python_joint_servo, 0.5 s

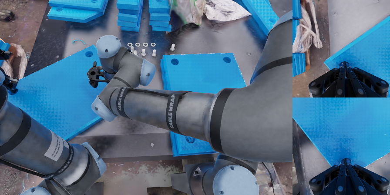R joints -37 -109 -113 -50 92 -34, 412 64 41, -4 0 -100, 100 -5 -4, 0. L joints -48 -108 -114 -50 92 45, 468 535 42, -4 1 -100, -5 -100 -1, 0. Camera 61 6 753, 41 -9 -91, -10 -99 5
right.servo_j([-0.644, -1.897, -1.969, -0.877, 1.606, -0.594])
right.gripper.move(0.000)
left.servo_j([-0.835, -1.879, -1.983, -0.872, 1.605, 0.782])
left.gripper.move(0.000)

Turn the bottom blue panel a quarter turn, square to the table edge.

right.servo_j([-0.595, -1.816, -2.072, -0.849, 1.610, -0.546])
left.servo_j([-0.910, -1.915, -1.931, -0.890, 1.600, 0.709])
